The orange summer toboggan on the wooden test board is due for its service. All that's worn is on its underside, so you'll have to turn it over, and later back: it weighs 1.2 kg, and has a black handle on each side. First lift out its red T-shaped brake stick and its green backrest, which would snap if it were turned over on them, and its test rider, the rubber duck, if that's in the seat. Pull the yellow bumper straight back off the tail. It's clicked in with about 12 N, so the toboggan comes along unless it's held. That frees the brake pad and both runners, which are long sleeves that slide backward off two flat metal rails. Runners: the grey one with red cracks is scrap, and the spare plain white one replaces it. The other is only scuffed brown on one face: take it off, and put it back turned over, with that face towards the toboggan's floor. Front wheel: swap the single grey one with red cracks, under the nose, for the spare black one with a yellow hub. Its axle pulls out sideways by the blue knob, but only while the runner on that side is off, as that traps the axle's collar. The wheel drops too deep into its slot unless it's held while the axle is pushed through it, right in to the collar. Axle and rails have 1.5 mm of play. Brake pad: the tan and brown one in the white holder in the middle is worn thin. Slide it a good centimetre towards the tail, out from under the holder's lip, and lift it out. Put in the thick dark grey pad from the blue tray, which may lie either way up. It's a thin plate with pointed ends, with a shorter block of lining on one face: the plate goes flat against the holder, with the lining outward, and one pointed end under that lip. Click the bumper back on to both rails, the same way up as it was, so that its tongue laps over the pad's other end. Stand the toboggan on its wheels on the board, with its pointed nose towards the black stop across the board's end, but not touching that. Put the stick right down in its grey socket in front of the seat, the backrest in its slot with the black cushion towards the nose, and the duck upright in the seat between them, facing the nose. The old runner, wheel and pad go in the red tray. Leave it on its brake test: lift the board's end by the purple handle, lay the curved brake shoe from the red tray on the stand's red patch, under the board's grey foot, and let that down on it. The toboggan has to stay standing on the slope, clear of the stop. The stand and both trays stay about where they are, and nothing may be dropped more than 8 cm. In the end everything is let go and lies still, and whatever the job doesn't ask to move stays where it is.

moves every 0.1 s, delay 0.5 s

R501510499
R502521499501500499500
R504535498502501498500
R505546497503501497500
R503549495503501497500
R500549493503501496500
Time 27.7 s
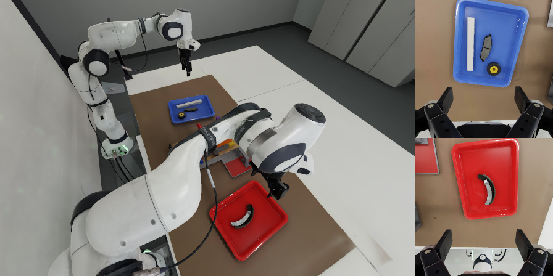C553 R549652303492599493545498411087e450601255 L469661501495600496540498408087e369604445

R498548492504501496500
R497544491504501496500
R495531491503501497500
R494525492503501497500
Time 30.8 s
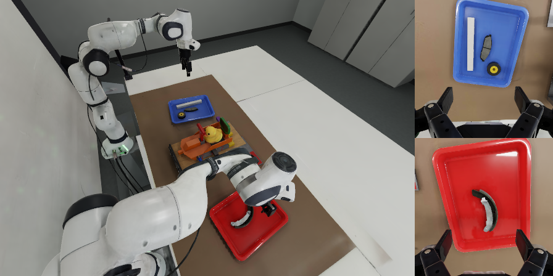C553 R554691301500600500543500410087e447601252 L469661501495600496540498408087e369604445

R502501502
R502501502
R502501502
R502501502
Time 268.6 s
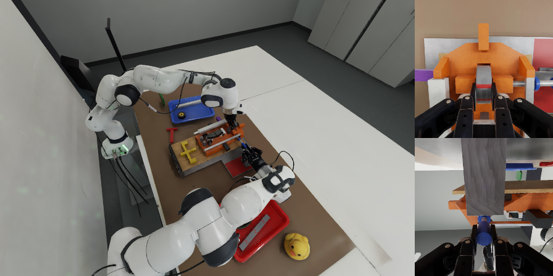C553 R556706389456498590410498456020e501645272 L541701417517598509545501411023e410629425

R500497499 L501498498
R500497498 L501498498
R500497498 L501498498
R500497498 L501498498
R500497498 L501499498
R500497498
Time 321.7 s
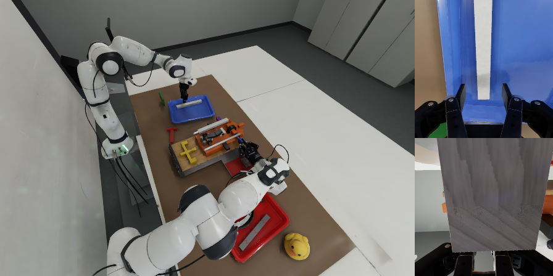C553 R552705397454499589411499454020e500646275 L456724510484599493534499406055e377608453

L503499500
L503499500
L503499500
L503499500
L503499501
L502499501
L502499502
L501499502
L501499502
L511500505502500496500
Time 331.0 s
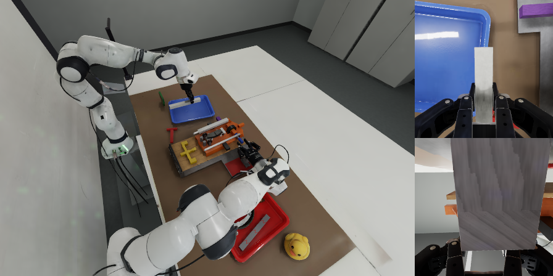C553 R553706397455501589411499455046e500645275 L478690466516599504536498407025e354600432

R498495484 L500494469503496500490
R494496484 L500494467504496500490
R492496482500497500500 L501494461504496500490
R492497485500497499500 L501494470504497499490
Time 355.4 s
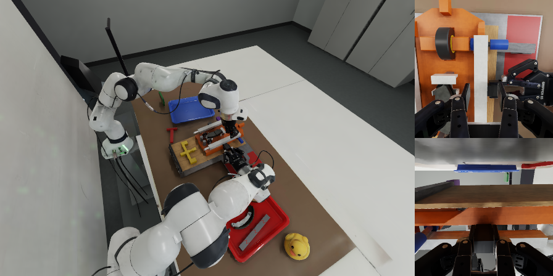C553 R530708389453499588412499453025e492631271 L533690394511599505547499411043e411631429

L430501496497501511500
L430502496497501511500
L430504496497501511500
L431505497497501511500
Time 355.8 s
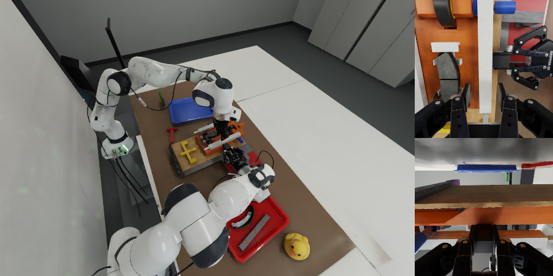C553 R530708389453499588412499453025e492631271 L519689390501600499545499411043e405624432

L432509497497501511500
L433513498497501511500
L434515498496501511500
L434519498496500511500
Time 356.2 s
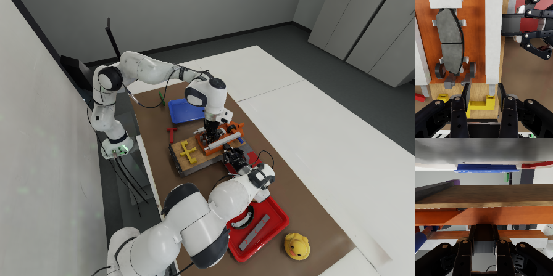C553 R530708389453499588412499453025e492631271 L504689386491599495545499410043e398617433

L436521499496500510500
L441521500497500509500
L454515503499500506500
L462516504499499504500
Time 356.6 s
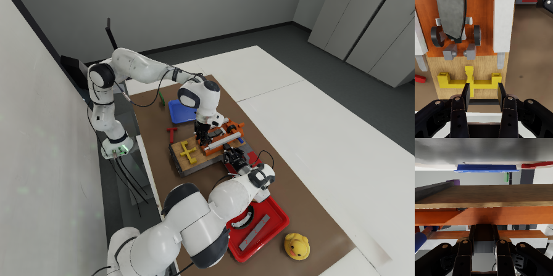C553 R530708389453499588412499453025e492631271 L490691382481598490543499410043e391613433

L469517504499499503500
L471518504498499502500
L474518504498499502500
L477514505
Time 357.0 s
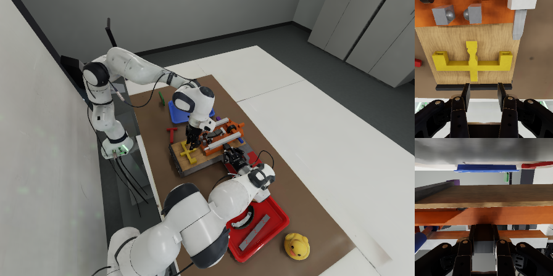C553 R530708389453499588412499453025e492631271 L476696379471595486542500409043e386610432

L480512506
L483511507
L484511507
L485511507
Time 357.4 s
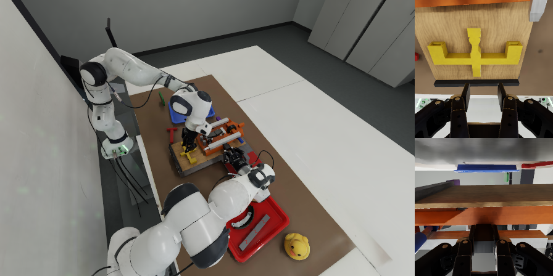C553 R530708389453499589411499453025e492631271 L470701378467593485541500409043e384609432

L485511507
L486509507
L486507507
L487505507
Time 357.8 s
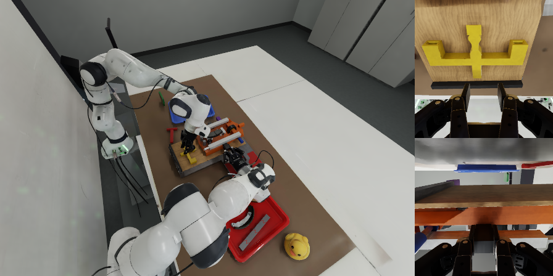C553 R530708389453499589411499453025e492631271 L468704378466593485541500409043e384609432

L487504507
L487503507
L487503507
L487503507
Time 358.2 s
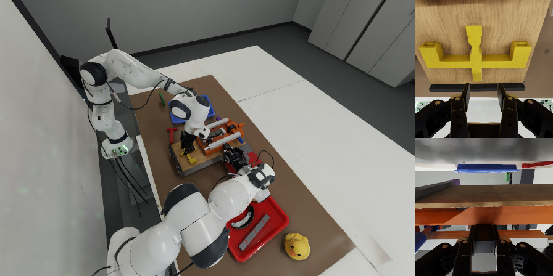C553 R530708389454499589411499453025e492631271 L468706378466593485541500409043e384609432

L487503507
L487503507
L488502506
L490502503
L494502501
L497502499
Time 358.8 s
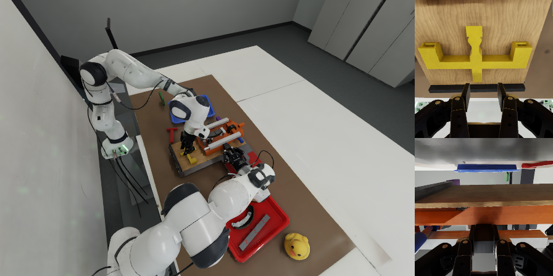C553 R530708389454499589411499454025e492631270 L468707378466593484542499409043e384608432

L499503498
L500502498
L500502498
L501501498
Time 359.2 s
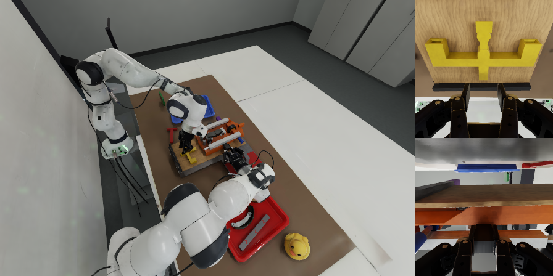C553 R530708389454499589411499454025e492631270 L465707380467593484543499410043e380607431

L501501498
L501501498
L501501498
L501501498
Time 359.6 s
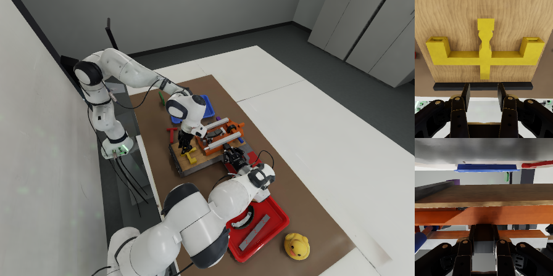C553 R530708389454498589411499454025e492631270 L464707380467593484543500409043e380607431

L501501498
L501501498
L501501498
L501508499
L501514499500501501500
L500519499
L501521499
L501520499500502501500
L502517499
L502515500
L503514500501503500500
L502514500502503499500
L503514501502503499500
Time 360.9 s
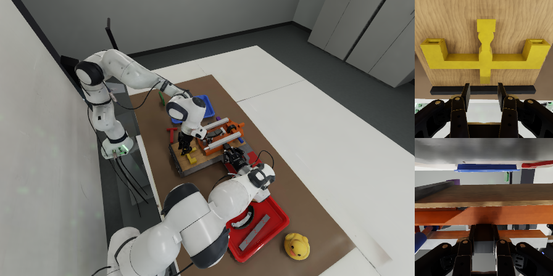C553 R530708389454498589411499454025e492631270 L464711380466593484543499410043e381607431

L503511501502503499500
L503509502503503500500
L503507503503502500500
L503506503503502499500
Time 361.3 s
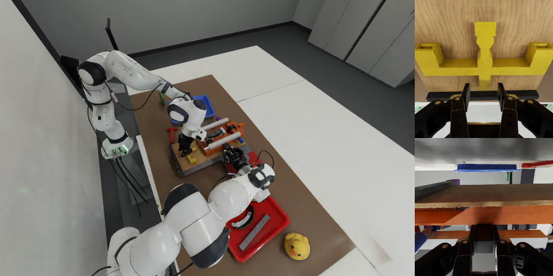C553 R530708389454498589411499454025e492631270 L464714379466592483542499409043e382608432

L504505503503502499500
L504505503503502499500
L503505503503502499500
L503505503503502499500
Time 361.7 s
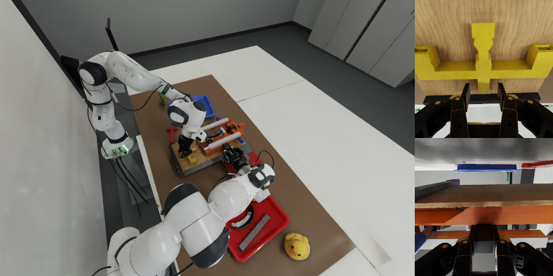C553 R530708389454498589411499454025e492631270 L463716379466592482541498409043e383608432

L503505503503502499500
L503505503503502499500
L503505503503502499500
L503504502
L503504501
L502502501
L503501501
L503500501
L503500501
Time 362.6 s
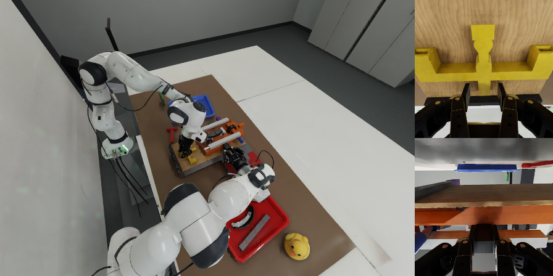C553 R530708389454498589411499454025e492631270 L463717379466593484540499408043e383608432

L503500501
L502500501
L502500501
L502499501
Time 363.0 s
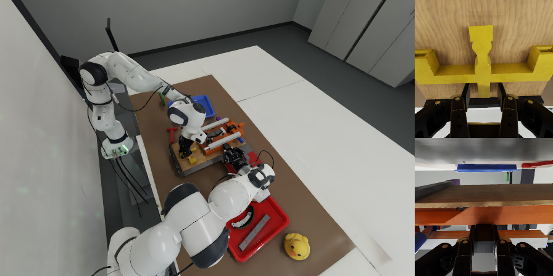C553 R530708389454498589411499454025e492631270 L464717380466593485539500408043e384608432

L502499501
L502499500
L502499500
L502499500500499501460
L502499500500499501460
L502499500500499501460
L502499500500499501475
L502499500500499501483
L502499500500499501483
L502499500500499501483
hold
